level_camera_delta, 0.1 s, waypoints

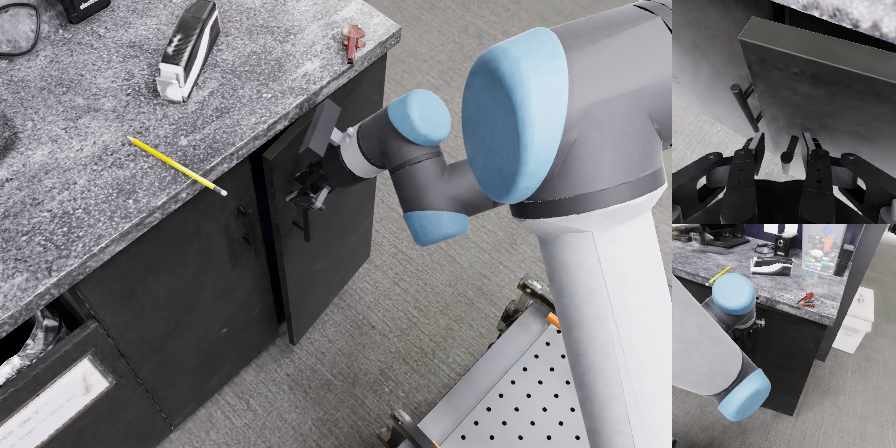R -55 918 638, -58 80 17, 28 0 96, 34. Camera 798, 0 85 53, 100 0 0

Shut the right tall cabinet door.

R491504502499500498499
